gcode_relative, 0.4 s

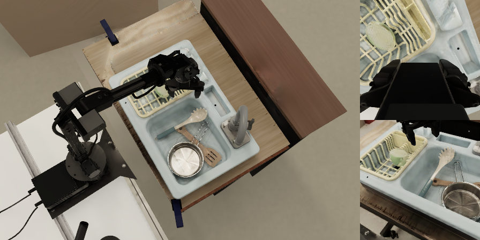R 314 16 133, 1 -5 -100, 81 -58 4, 56. Camera 110 -278 1031, 16 25 -96, 84 -54 0

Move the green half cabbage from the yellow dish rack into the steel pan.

G91 G1 X-18.0 Y25.8 Z-12.3 A0.8 B0.3 C3.1 S56.0
